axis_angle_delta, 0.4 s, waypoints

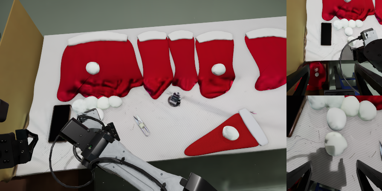R 333 129 97, 44 15 -89, 33 -94 1, 78. L 279 275 320, 48 -1 -88, 1 -100 2, 80. Camera 151 -14 748, 45 -4 -89, -10 -99 -1

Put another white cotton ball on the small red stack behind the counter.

right position: 3.6 0.6 -7.5; rotation: 0.09 0.36 0.93 0.5; gripper: 7.8
left rotation: 0.44 0.68 0.58 0.1; gripper: 8.0
